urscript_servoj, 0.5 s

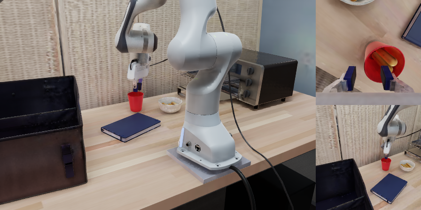R joints -2 20 -1 -132 14 148 -12, 507 -20 101, -6 13 -99, -66 74 13, 41. Camera -722 610 549, 80 -48 -36, -52 -86 0
servoj([-0.0356, 0.3566, -0.0246, -2.3077, 0.2526, 2.5845, -0.2108])
rq_move(123)

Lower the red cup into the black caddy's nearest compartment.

servoj([-0.0018, 0.3276, -0.0670, -2.3184, 0.1908, 2.5651, -0.1287])
rq_move(125)
